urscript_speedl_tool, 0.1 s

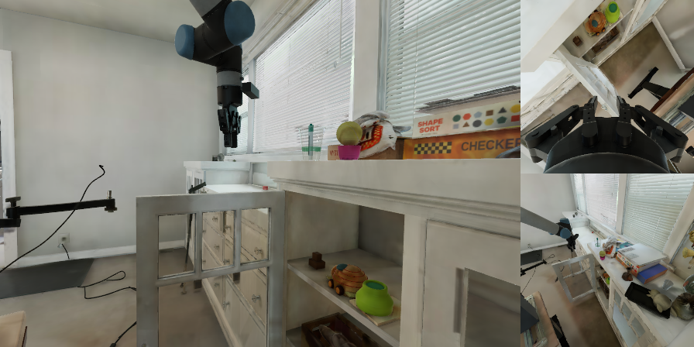R -88 -65 755, 2 100 3, -25 3 -97, 40. Camera -11, 0 4 100, 100 -1 0

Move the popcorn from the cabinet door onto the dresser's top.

speedl(in_tool([-0.171, -0.066, 0.087, -0.02, -0.05, -1.43]), a=5)
rq_move(136)
